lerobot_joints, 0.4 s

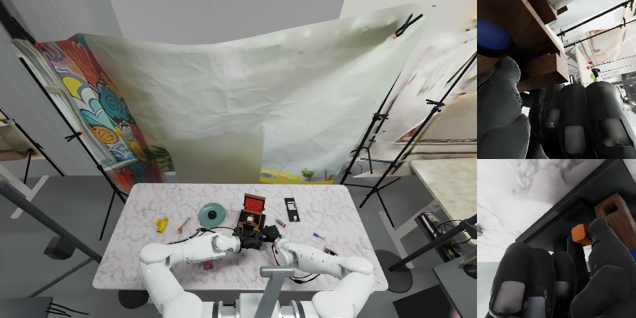R joints -38 -42 -9 -97 -9 27 -19, 457 -80 69, 5 74 -67, -100 5 -2, 14, tips 21 -138 206, 33 -143 183, 12 -122 113, 25 -126 115, 25 -115 98. L joints 23 -48 16 -102 133 6 11, 432 -45 174, 83 -22 -51, -24 -97 3, 31, tips -16 145 192, -5 178 196, -9 130 109, -4 127 98, 8 126 85. Camera -88 66 1320, 69 -1 -73, -1 -100 1
{"right_j1.pos": -38.3, "right_j2.pos": -41.5, "right_j3.pos": -8.6, "right_j4.pos": -97.4, "right_j5.pos": -8.6, "right_j6.pos": 26.5, "right_j7.pos": -18.7, "right_grip.pos": 16, "right_thumb_x.pos": 21.3, "right_thumb_y.pos": -138.0, "right_thumb_z.pos": 206.3, "right_index_x.pos": 33.3, "right_index_y.pos": -143.5, "right_index_z.pos": 182.5, "right_middle_x.pos": 12.3, "right_middle_y.pos": -121.8, "right_middle_z.pos": 112.6, "right_ring_x.pos": 25.3, "right_ring_y.pos": -125.7, "right_ring_z.pos": 114.7, "right_little_x.pos": 25.2, "right_little_y.pos": -114.6, "right_little_z.pos": 97.9, "left_j1.pos": 22.6, "left_j2.pos": -47.7, "left_j3.pos": 15.8, "left_j4.pos": -102.0, "left_j5.pos": 133.1, "left_j6.pos": 6.4, "left_j7.pos": 11.5, "left_grip.pos": 34, "left_thumb_x.pos": -15.8, "left_thumb_y.pos": 145.2, "left_thumb_z.pos": 192.1, "left_index_x.pos": -5.0, "left_index_y.pos": 177.6, "left_index_z.pos": 195.7, "left_middle_x.pos": -8.6, "left_middle_y.pos": 130.3, "left_middle_z.pos": 109.1, "left_ring_x.pos": -3.9, "left_ring_y.pos": 126.5, "left_ring_z.pos": 97.7, "left_little_x.pos": 8.5, "left_little_y.pos": 126.0, "left_little_z.pos": 85.3}

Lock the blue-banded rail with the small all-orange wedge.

{"right_j1.pos": -38.3, "right_j2.pos": -41.7, "right_j3.pos": -8.6, "right_j4.pos": -97.2, "right_j5.pos": -8.6, "right_j6.pos": 26.6, "right_j7.pos": -18.7, "right_grip.pos": 0, "right_thumb_x.pos": 20.8, "right_thumb_y.pos": -138.1, "right_thumb_z.pos": 206.5, "right_index_x.pos": 33.2, "right_index_y.pos": -144.2, "right_index_z.pos": 183.2, "right_middle_x.pos": 12.3, "right_middle_y.pos": -121.8, "right_middle_z.pos": 112.6, "right_ring_x.pos": 25.2, "right_ring_y.pos": -125.7, "right_ring_z.pos": 114.6, "right_little_x.pos": 25.0, "right_little_y.pos": -114.6, "right_little_z.pos": 97.7, "left_j1.pos": 22.6, "left_j2.pos": -47.6, "left_j3.pos": 15.7, "left_j4.pos": -101.7, "left_j5.pos": 133.0, "left_j6.pos": 6.9, "left_j7.pos": 11.8, "left_grip.pos": 58, "left_thumb_x.pos": -26.6, "left_thumb_y.pos": 135.6, "left_thumb_z.pos": 195.8, "left_index_x.pos": -15.7, "left_index_y.pos": 193.2, "left_index_z.pos": 200.2, "left_middle_x.pos": -8.6, "left_middle_y.pos": 130.3, "left_middle_z.pos": 109.1, "left_ring_x.pos": -4.0, "left_ring_y.pos": 126.5, "left_ring_z.pos": 97.7, "left_little_x.pos": 8.5, "left_little_y.pos": 126.0, "left_little_z.pos": 85.3}
